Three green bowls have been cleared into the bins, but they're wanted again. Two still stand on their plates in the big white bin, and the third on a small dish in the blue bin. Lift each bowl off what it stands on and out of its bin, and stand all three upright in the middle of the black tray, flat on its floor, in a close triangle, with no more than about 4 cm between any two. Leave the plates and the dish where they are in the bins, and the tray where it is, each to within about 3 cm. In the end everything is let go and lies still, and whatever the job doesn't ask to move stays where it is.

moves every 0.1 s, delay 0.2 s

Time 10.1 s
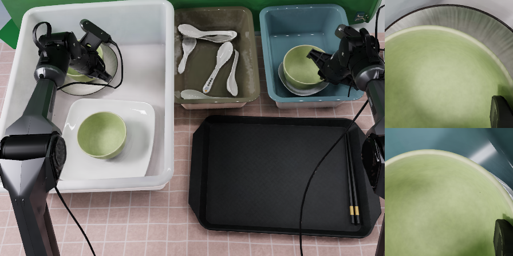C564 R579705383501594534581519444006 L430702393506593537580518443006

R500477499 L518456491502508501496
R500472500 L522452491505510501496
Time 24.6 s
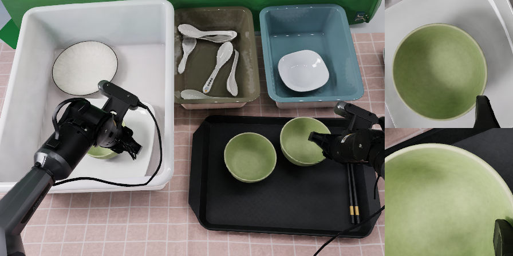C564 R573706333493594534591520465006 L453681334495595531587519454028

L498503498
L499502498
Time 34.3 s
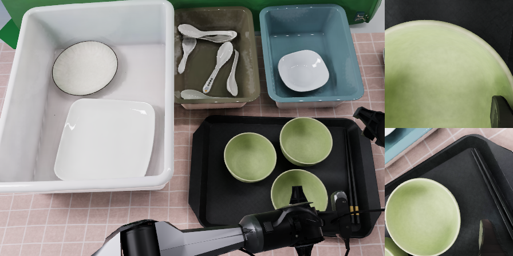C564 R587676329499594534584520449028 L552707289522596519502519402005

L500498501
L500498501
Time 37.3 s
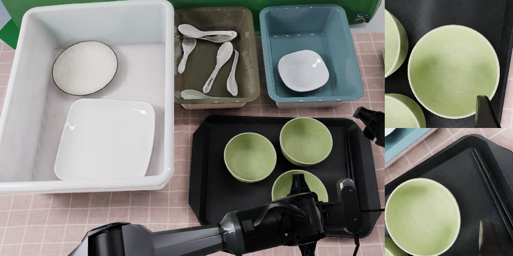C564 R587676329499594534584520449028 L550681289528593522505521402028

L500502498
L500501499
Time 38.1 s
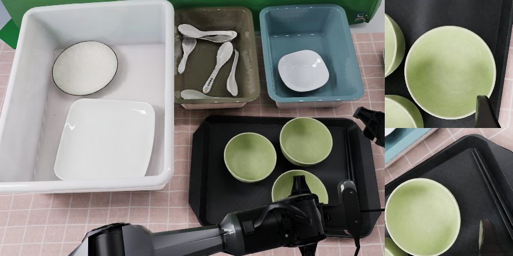C564 R587676329499594534584520449028 L550681288529593521504521402028

hold
hold
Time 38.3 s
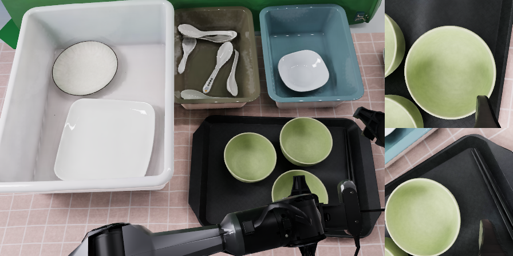C564 R587676329499594534584520449028 L550681288528594521504521402028

hold
hold
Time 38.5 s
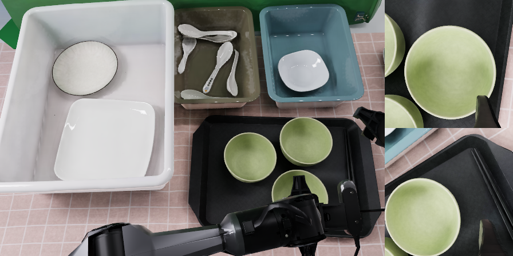C564 R587676329499594534584520449028 L550681288528594521504521402028

hold
hold
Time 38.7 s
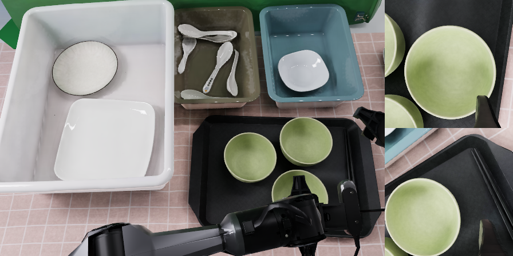C564 R587676329499594534584520449028 L550681288528594521504521402028

done
